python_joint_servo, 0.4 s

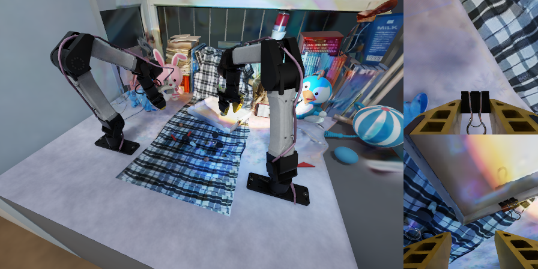R joints 41 112 95 -74 0 -4, 279 -104 100, -1 -2 -100, 70 -71 0, 43. L joints -13 79 46 -40 7 22, 267 257 63, 27 -20 -94, -59 -81 0, 26. Camera -417 -215 532, 73 26 -63, 33 -94 -1
right.servo_j([0.707, 1.955, 1.657, -1.291, 0.005, -0.076])
right.gripper.move(0.043)
left.servo_j([-0.222, 1.372, 0.806, -0.694, 0.129, 0.382])
left.gripper.move(0.026)

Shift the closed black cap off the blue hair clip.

right.servo_j([0.864, 1.914, 1.554, -1.219, -0.004, 0.926])
left.servo_j([-0.203, 1.367, 0.788, -0.651, 0.157, 0.420])
left.gripper.move(0.015)
